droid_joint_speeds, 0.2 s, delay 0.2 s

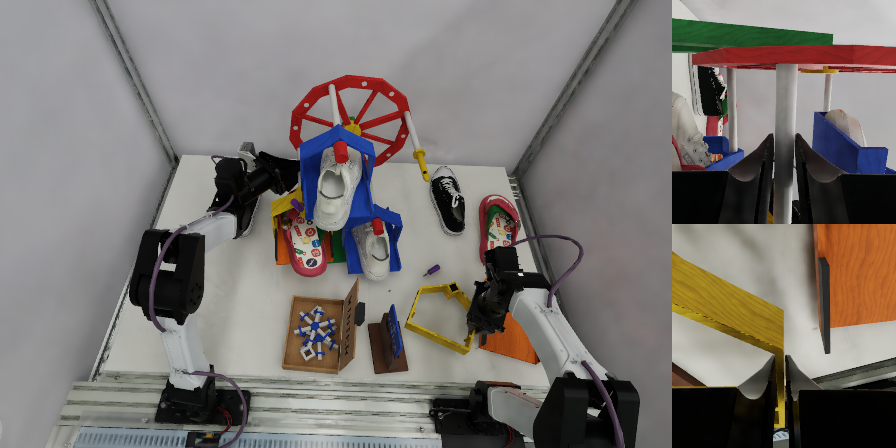R joints -2 69 44 -54 3 22, 185 -307 70, 18 -6 -98, -40 -92 -2, 5. L joints -7 112 70 41 39 -92, 510 117 250, 71 -71 1, 3 4 100, 14. Camera -127 33 931, 57 0 -82, 3 -100 3

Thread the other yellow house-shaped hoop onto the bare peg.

[0.37, -0.29, 0.12, 0.22, 0.38, 0.08, 1.00, 0.00, 0.00, 0.00, 0.00, 0.00, 0.00, 1.00]
